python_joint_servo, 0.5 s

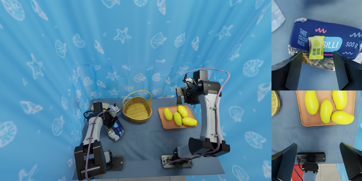R joints -10 85 110 -88 -4 -10, 268 -270 318, 46 0 -89, 1 -100 1, 87. L joints 12 72 45 -40 28 56, 264 231 98, 44 -38 -81, -74 -67 -8, 59. Camera -122 57 893, 66 -2 -75, -3 -100 1
right.servo_j([-0.177, 1.476, 1.912, -1.533, -0.077, -0.167])
right.gripper.move(0.087)
left.servo_j([0.203, 1.254, 0.787, -0.700, 0.484, 0.971])
left.gripper.move(0.059)

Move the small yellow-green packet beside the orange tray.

left.servo_j([0.203, 1.415, 0.837, -0.704, 0.475, 0.964])
left.gripper.move(0.058)
